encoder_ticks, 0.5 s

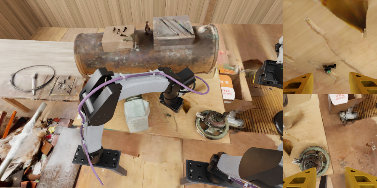R joints -24 77 96 -84 -5 -12, 254 -350 297, 43 -10 -90, -20 -98 1, 29. L joints -51 113 87 -53 0 -19, 259 -72 68, 11 -14 -98, -54 -84 6, 39. Camera -90 -20 694, 54 14 -83, 14 -99 -7
1772,2921,3140,1096,1990,1912,29,1464,3339,3035,1445,2045,1832,39

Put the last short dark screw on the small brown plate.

1772,2921,3140,1096,1990,1912,29,1453,3343,3016,1453,2036,1830,38
